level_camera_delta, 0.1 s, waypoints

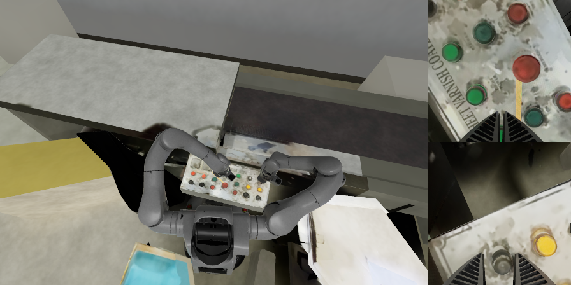R 322 1315 482, 8 99 14, -60 16 -78, 36. L 44 1265 511, 3 98 21, -69 17 -71, 4. Camera 1354, -1 86 51, 100 1 0

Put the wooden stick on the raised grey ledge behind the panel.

R497500500500500501499 L498501499500500500499
